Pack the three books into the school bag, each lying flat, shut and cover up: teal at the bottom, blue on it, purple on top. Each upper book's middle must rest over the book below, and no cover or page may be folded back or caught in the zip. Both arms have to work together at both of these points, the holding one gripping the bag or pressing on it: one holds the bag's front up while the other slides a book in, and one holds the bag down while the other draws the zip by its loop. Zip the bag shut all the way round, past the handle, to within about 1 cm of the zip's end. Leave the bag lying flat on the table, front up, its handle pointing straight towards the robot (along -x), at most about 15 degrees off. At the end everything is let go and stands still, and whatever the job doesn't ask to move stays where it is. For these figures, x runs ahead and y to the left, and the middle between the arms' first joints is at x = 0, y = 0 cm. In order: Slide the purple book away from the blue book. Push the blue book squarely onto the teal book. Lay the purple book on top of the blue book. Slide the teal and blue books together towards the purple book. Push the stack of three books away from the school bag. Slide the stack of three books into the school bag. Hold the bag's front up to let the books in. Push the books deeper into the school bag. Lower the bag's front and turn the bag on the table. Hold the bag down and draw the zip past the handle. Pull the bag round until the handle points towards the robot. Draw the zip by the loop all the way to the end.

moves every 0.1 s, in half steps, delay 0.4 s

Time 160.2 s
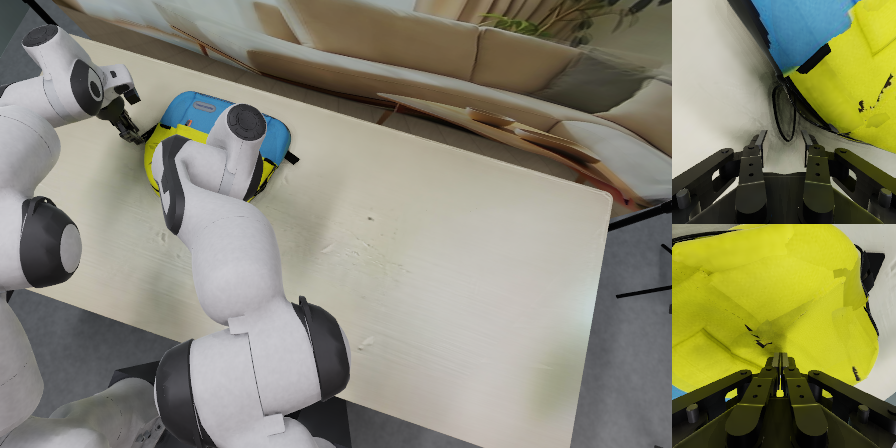C577 R428729346457589515418468452001e480619236 L371742371507599488548486414033e388626273

R498504510506500499499 L504514499
R498502510506500499499 L505510497
R496502507 L505510497
R495502503 L505510497
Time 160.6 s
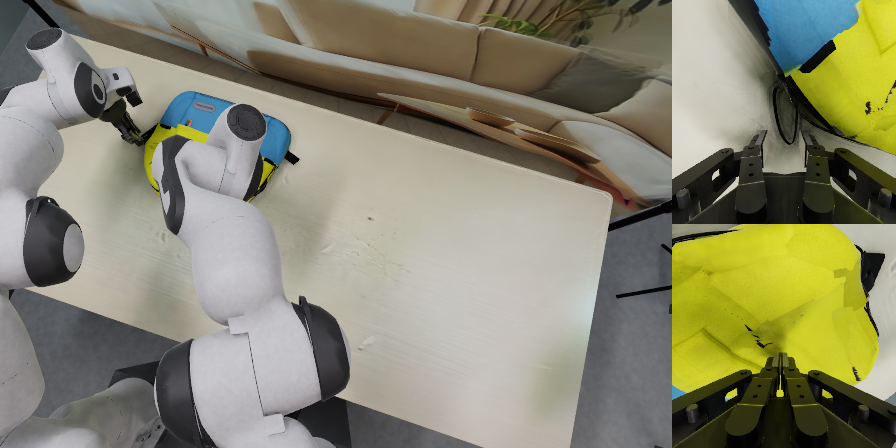C577 R428729346457589515418469452001e480619236 L371744371507599488548486414033e388627274

R493502502 L505510497
R494502501 L505510497
R494502501 L505510497
R494500501 L505510497
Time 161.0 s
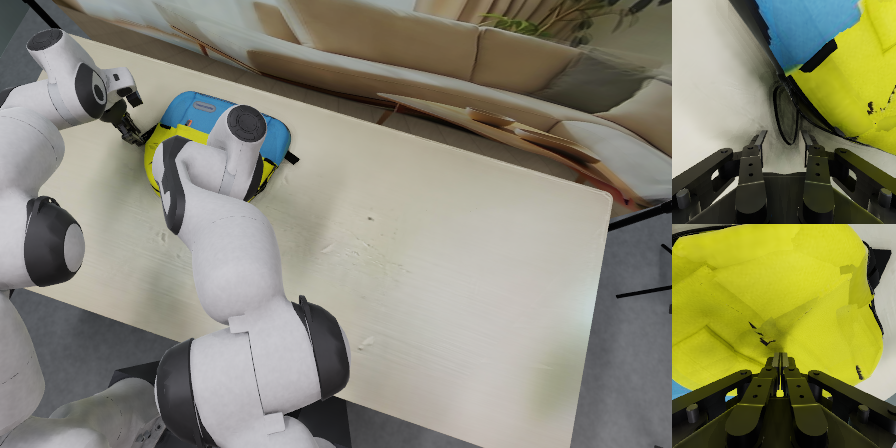C577 R428729347457589516418470451001e480619236 L370744371507599488548486414033e388627274

R494500501 L505510497
R494500501 L507508496
R494502501 L507506496
R494502501 L507502496
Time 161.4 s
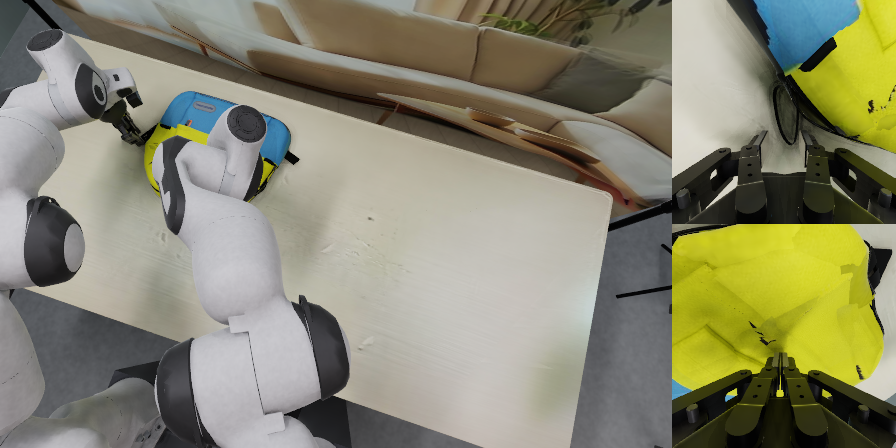C577 R428729347457589517418470451001e480619236 L370744371507599488547487413033e388627274

R496500501 L505500495
R496500499 L505498497
L505498495
L505498495
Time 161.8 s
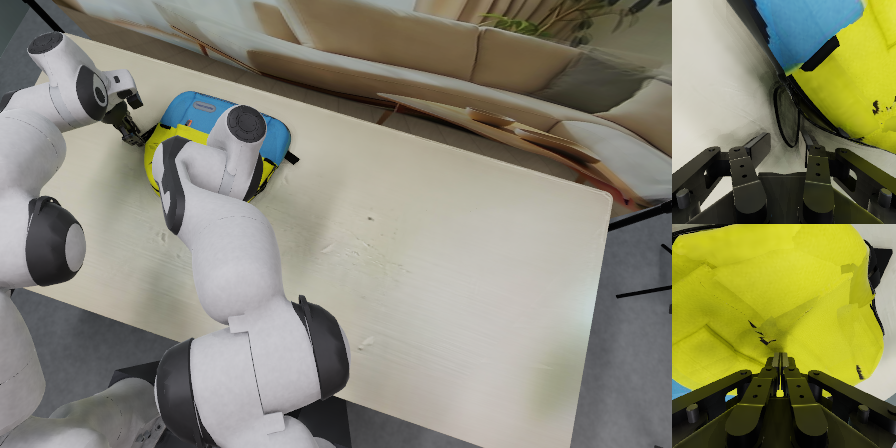C577 R428729348457589517418470451001e480619236 L370745371507599489546487412033e388628274

L505498495
L505498495
L505498495
L505500495
L505500495
L505500495
L505500495
L505500495
R500504500 L505498495498500500467
R500510500 L506494493498500500467
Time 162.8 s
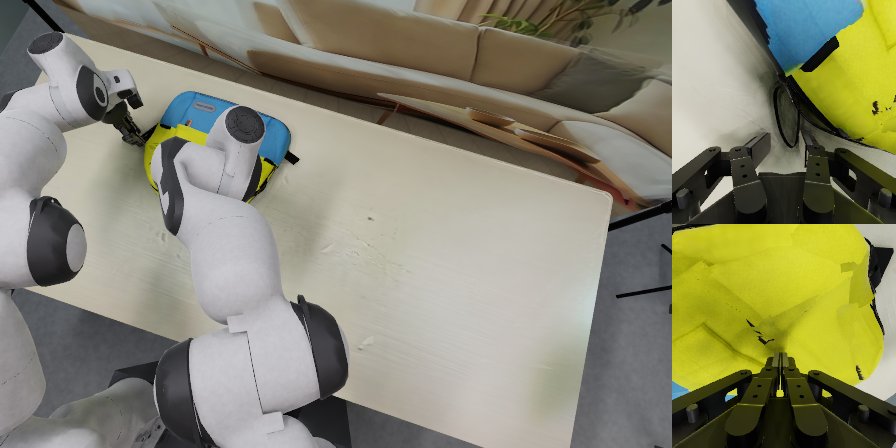C577 R428729348457589517418470451001e480619236 L370745371507599489547487412033e388628274

R500514500 L505496495498500500470
R500518500 L502498499500500500478
R500522498 L503500497500500500479
R500526498 L503502497500500500479
R501526496 L501500496498500500482
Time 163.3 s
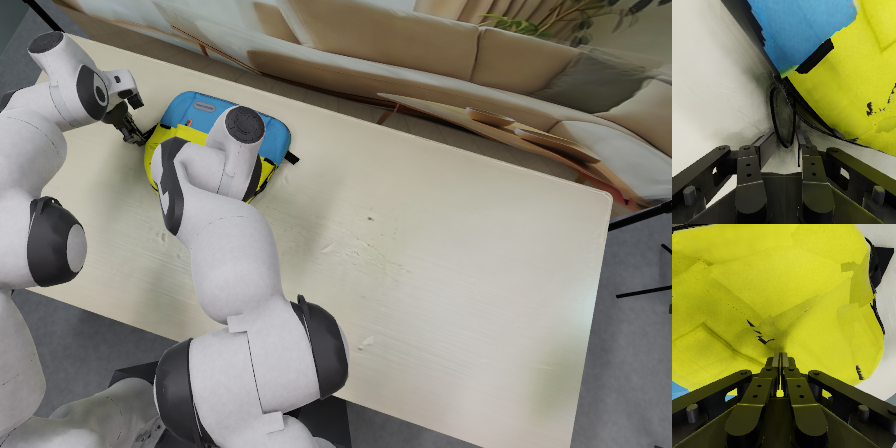C577 R428729348458589517418471451001e480619237 L371745371507599488546486413022e389627274

R501526496 L501494496498500500482
R499526494 L501492496498500500482
R499526494 L501486496
R499526494 L501480496
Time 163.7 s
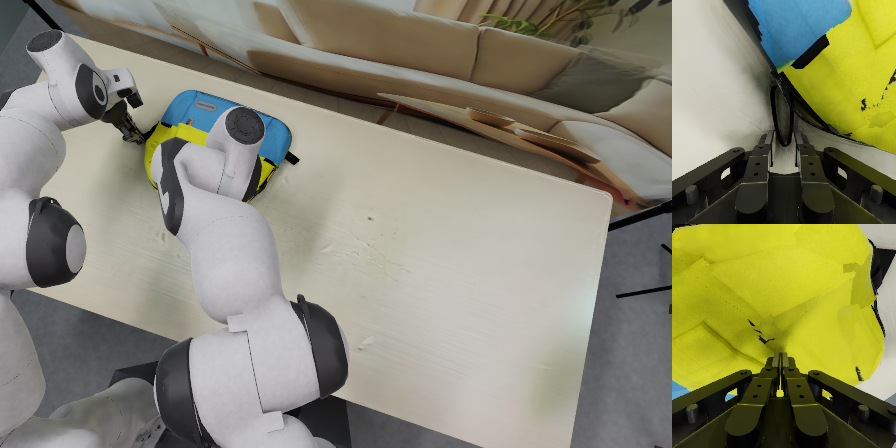C577 R428729348458589518418471451001e480620237 L371744371507599489546486412018e389627273

R499526494 L501476496
R499526494 L501476496
R499526494 L501476496
R499524494 L501476496
R499524494 L503478497
R499524494 L503478497
R499524494 L503480495
R499524494 L503480495
R499524494 L503480495
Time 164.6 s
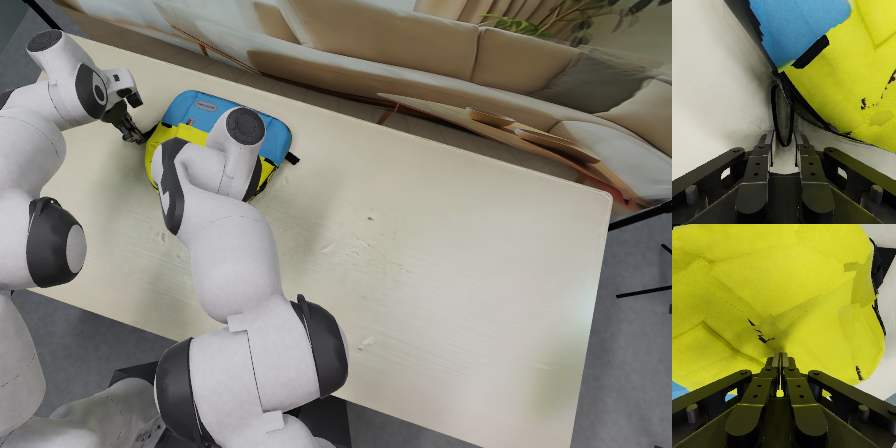C577 R428730348457589519418471451001e480620237 L371744371507599489546487412018e389627273

R499524494 L503480495
R499524494 L503480495
R499524494 L503482495
R499524494 L505486497
R499524494 L505492497
R499524494 L505498497
R499522494 L505502497
R499522494 L505504497
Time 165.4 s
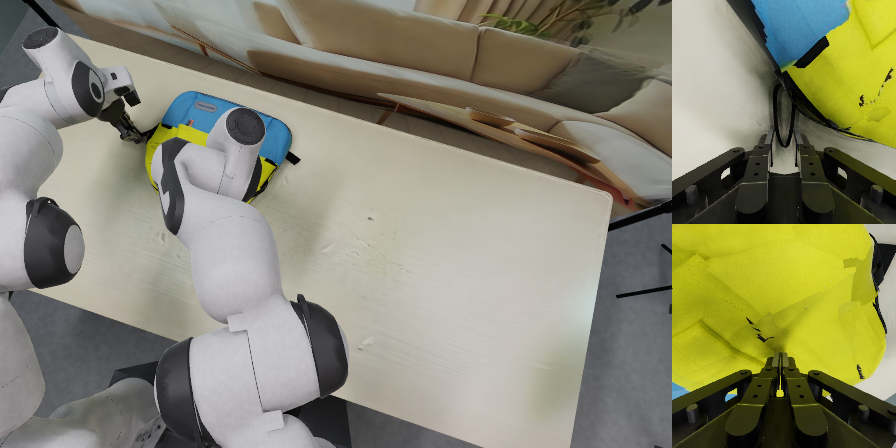C577 R428730348457589518418471451001e480620237 L371741371508599488547486413018e389626273

R499522494 L503506497
R499522494 L503506497
R499522494 L502506499
R499522494 L500506498
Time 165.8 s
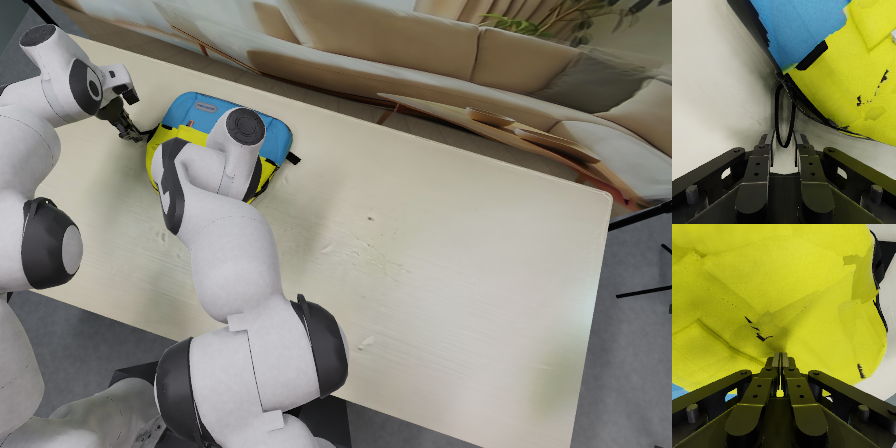C577 R428730348457589518418471451001e480620237 L371740371508599488546486413018e389625272

R499522494 L500506498
R499522494 L500506498
R499522494 L500506498
R499522494 L497502485501490504490
R499522494 L494498474502482507490
R499522494 L490494463504474509490
R499522494 L485488457508470510490
R499520494 L483486453505468505490
R501520496 L481486450500466500490
R501518496 L483486451497466495490
R501518496 L482488455496466493487
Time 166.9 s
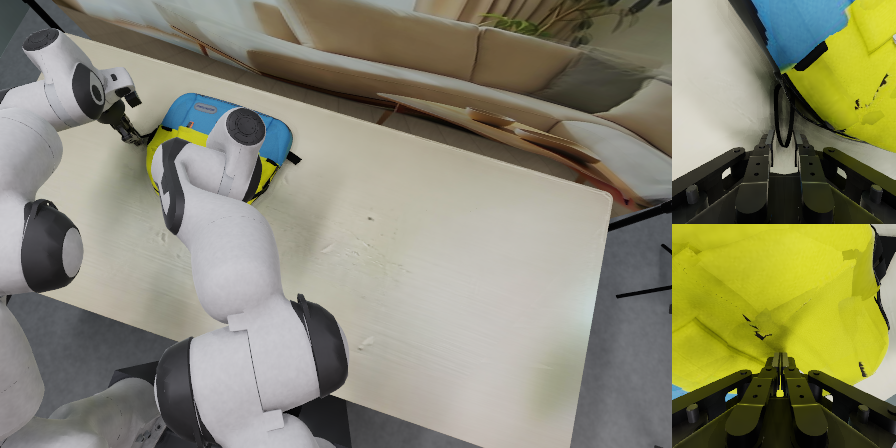C577 R428730348457589518418471451001e480620237 L372740367507599488553486416017e390623271

R501518496 L490490455494466490489
R501518496 L492492455493466488490
R501518496 L494494455493466488491
R501518496 L494496455491466487491
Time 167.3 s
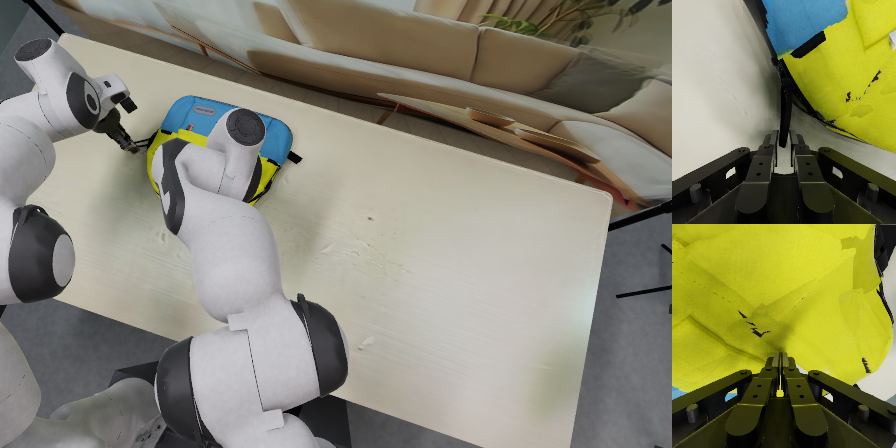C577 R428730348457589518418471451001e480620237 L371739360508599487564485425010e391617268

R501518496 L497496454492466490491
R501516496 L499498452494468490491
R501516496 L503500451498468493491
R501516496 L506502450499470496491
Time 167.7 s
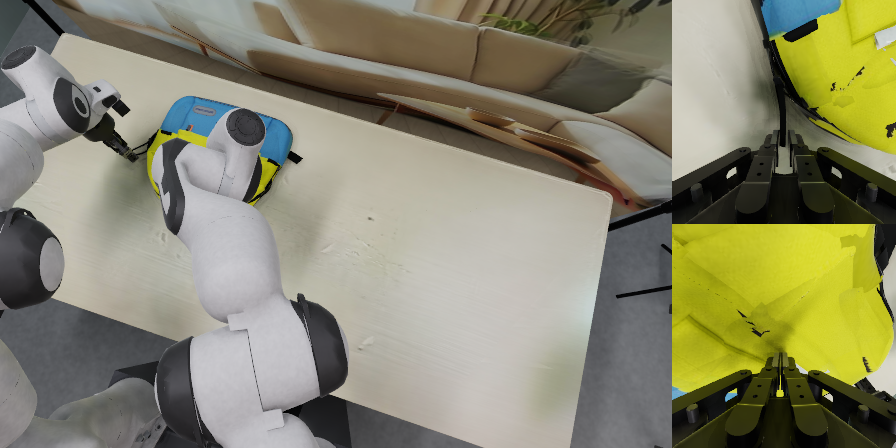C577 R428730348457589518418471451001e480620237 L371737354516597484573478436009e390614265

R501516496 L510504451500468498491
R501516496 L511506453502468500491
R501516496 L513508456501468502491
R501516496 L515510456501468502491
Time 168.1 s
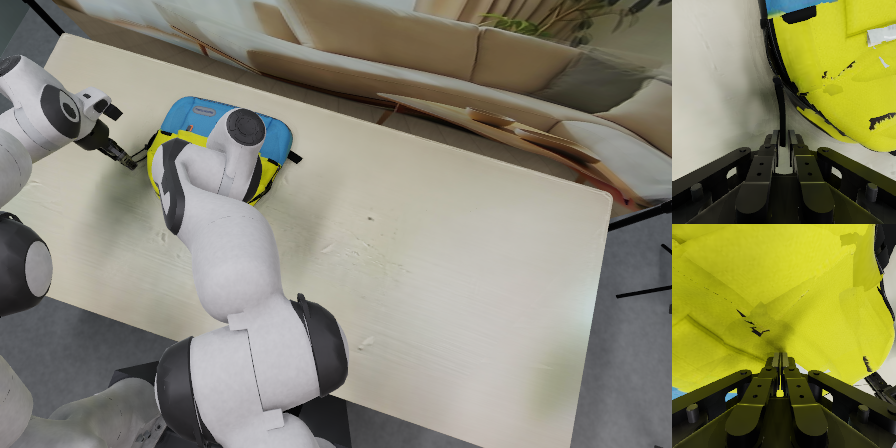C577 R428731348457589518418471451001e480620237 L372736347523596483580472448009e389610262

R501516496 L514512458503468503491
R501516496 L512512458503468503491
R501516496 L515512456501468502491
R501516496 L517510453501468502491
